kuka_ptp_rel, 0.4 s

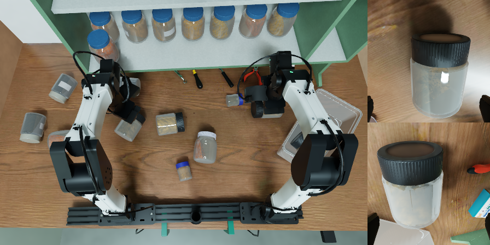R joints 1 107 84 -52 9 -93, 406 -277 133, 26 -14 -96, 97 4 25, 92. L joints 2 106 84 -65 -1 31, 354 268 133, 7 2 -100, -48 -88 -5, 91. Camera 22 34 916, 35 1 -94, -1 -100 -2

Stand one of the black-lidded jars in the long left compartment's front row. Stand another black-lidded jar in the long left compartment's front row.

R: PTP_REL {A1 -0.07, A2 0.22, A3 0.38, A4 -0.37, A5 -0.24, A6 0.11}
R: GRIP(92.4)
L: PTP_REL {A1 0.04, A2 0.29, A3 0.10, A4 -0.04, A5 -0.01, A6 0.04}
L: GRIP(92.3)
